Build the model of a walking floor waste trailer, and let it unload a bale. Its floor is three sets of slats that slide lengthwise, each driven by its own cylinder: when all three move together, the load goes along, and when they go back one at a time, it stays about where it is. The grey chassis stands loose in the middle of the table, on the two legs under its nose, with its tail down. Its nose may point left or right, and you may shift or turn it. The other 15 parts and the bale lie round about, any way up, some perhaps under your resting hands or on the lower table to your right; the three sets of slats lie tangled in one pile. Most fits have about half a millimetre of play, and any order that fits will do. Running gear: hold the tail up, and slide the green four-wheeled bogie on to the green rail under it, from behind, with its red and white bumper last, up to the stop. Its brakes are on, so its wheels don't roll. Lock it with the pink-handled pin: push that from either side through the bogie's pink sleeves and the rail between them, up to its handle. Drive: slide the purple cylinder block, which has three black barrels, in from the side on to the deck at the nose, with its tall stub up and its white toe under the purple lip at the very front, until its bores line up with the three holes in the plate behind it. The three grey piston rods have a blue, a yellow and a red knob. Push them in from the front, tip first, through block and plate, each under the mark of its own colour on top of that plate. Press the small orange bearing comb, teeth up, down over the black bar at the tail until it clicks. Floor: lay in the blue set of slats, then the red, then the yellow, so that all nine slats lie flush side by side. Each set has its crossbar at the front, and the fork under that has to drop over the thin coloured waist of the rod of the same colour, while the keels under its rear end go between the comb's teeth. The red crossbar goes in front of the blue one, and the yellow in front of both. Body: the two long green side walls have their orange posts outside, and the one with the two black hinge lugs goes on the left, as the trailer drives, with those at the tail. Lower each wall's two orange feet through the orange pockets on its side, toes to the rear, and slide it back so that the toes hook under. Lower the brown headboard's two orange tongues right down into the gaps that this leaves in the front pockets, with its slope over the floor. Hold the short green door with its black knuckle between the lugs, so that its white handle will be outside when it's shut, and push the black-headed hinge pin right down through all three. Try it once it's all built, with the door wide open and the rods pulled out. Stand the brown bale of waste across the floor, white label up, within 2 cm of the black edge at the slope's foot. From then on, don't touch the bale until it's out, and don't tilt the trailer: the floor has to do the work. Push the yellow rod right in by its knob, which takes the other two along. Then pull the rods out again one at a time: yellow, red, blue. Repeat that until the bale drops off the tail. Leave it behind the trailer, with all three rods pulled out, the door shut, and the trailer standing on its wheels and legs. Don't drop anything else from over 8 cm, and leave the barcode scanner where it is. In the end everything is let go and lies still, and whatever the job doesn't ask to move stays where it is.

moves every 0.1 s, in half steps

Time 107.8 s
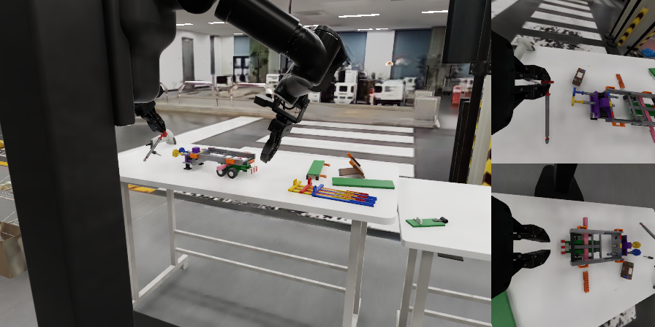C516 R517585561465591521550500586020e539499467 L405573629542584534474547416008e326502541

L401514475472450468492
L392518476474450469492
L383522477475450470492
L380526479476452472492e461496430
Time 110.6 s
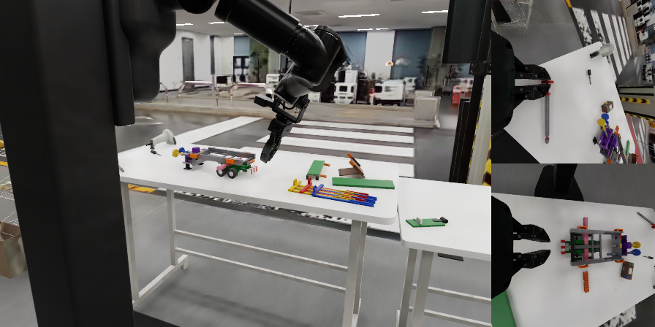C516 R517585561465591521550500586020e539499467 L351598618555571545557508418010e317509515

L500500500500500500519
L500500500500500500508
hold
hold
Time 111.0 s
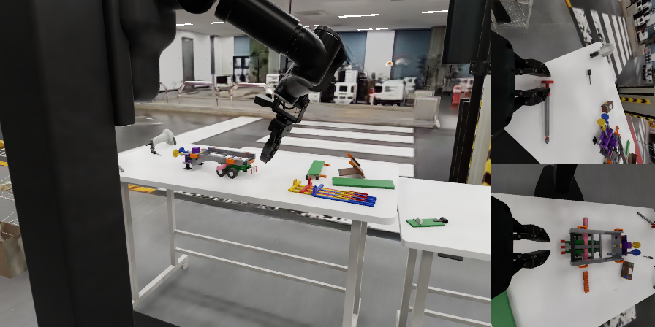C516 R517585561465591521550500586020e539499467 L351598618555571545557508418028e316508514

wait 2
L489478490
L477456481
L478446476501514506500
L487448475501528513500
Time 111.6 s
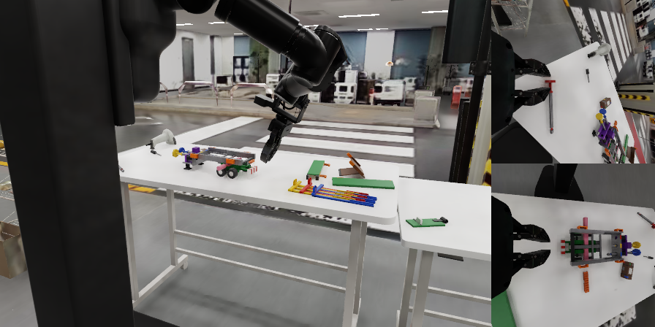C516 R517585561465591521550500586020e539499467 L348590614556572542552509415028e312503513

L501462483501544521500
L512476488503554524500
L516486492503556524500
L515490493501554525500
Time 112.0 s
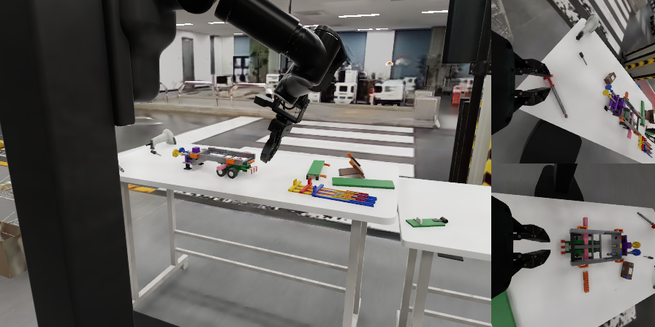C516 R517585561465591521550500586020e539499467 L350586611555581521515516402028e309495521

L517490497501554525500
L518490499501556525500
L518494499501556525500
L519494500503554524500
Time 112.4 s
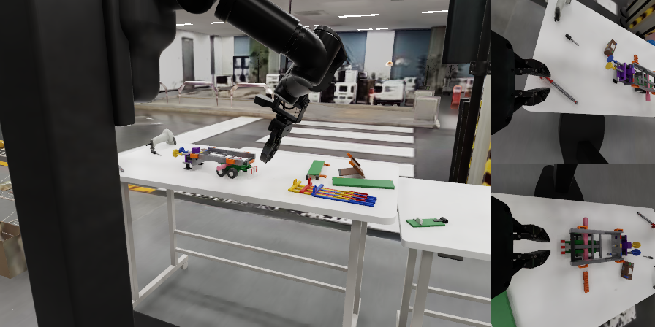C516 R517585561465591521550500586020e539499467 L353584609543590501472515405028e313493532

L520496502502554522500
L522498501502554522500
L523502503502552522500
L522504501502552522500
